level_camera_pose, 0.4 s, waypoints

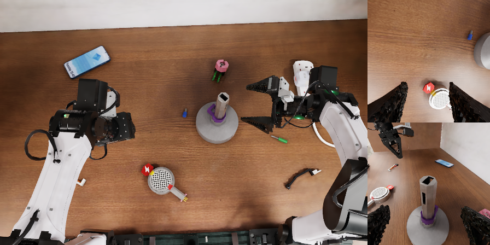R 162 704 320, -94 25 21, 22 0 98, 88. L -173 748 259, 20 94 28, 96 -24 14, 56. Camera 906, -1 94 35, 100 1 0
R541676330406525521522500598088 L457687315520594528596476514056

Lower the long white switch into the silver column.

L428693308517598511579479557055
